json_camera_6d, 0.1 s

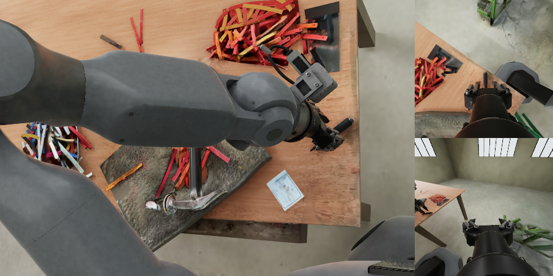R 671 -53 361, 7 -63 77, 83 -40 -40, 90. L 237 -14 851, 57 9 81, 48 76 -43, 45. Camera 874, -47 -18 -86
{"right": {"position": [0.671, -0.053, 0.361], "rotation": [-0.558, -0.667, -0.494, 0.827, -0.398, -0.397], "gripper": 0.090}, "left": {"position": [0.237, -0.014, 0.851], "rotation": [0.661, -0.639, -0.393, 0.484, 0.763, -0.428], "gripper": 0.045}}

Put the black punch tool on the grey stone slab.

{"right": {"position": [0.671, -0.053, 0.361], "rotation": [-0.558, -0.667, -0.494, 0.827, -0.398, -0.397], "gripper": 0.090}, "left": {"position": [0.242, -0.015, 0.855], "rotation": [0.661, -0.638, -0.396, 0.483, 0.765, -0.426], "gripper": 0.044}}
